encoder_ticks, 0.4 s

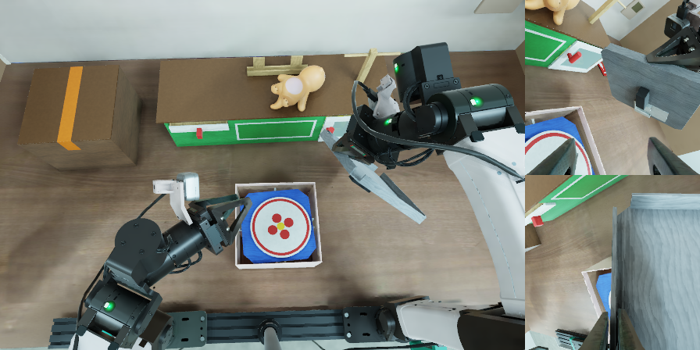R joints 9 88 91 -74 -26 36, 313 -124 269, 22 49 -85, -32 -78 -53, 3. L joints -26 35 25 -4 27 -45, 218 65 255, 60 -77 -23, -38 -52 76, 43. Camera 68 28 791, 35 -1 -94, -3 -100 0
2149,3047,3086,1209,1747,2457,3,1752,2449,2334,2002,2350,1535,43

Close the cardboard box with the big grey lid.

2218,3150,3249,1151,1643,2591,0,1748,2449,2333,2006,2336,1528,44
